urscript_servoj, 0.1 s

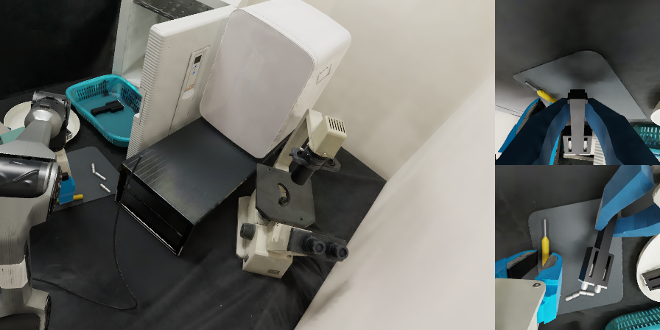R joints 49 100 -76 1 66 26, 258 -35 29, 7 -1 -100, 39 92 2, 23. L joints -6 62 -28 -53 46 22, 230 88 48, 37 -57 -73, 69 69 -19, 15. Camera -108 -560 879, 71 23 -67, 57 -75 35
servoj([0.8570, 1.7510, -1.3215, 0.0126, 1.1583, 0.4549]) # right
rq_move(216) # right
servoj([-0.1031, 1.0903, -0.4842, -0.9233, 0.8084, 0.3827]) # left
rq_move(230) # left

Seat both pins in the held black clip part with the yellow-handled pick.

servoj([0.8508, 1.7729, -1.3156, 0.0137, 1.1509, 0.4649]) # right
rq_move(214) # right
rq_move(238) # left
